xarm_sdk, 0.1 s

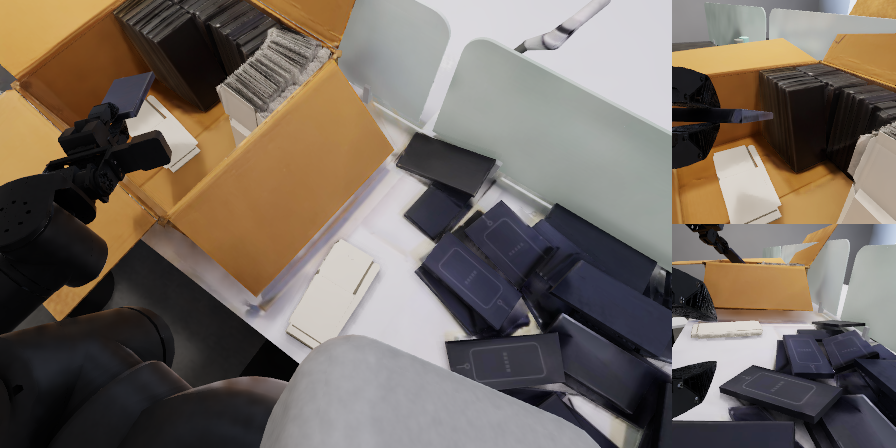R 237 -316 186, 35 84 -41, -4 -42 -91, 40. L 246 652 270, 59 62 -51, -28 -44 -85, 11. Camera 132 63 900, 27 20 -94, 59 -81 0
right.set_servo_cartesian([237.5, -316.3, 186.0, -114.2, -6.3, -19.9])
right.set_gripper_position(370)
left.set_servo_cartesian([245.7, 652.2, 270.3, -120.9, -5.0, -40.8])
left.set_gripper_position(105)

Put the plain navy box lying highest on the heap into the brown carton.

right.set_servo_cartesian([218.2, -368.0, 145.4, -118.9, -8.3, -19.3])
right.set_gripper_position(381)
left.set_servo_cartesian([272.6, 687.9, 225.5, -124.2, -3.1, -32.1])
left.set_gripper_position(62)
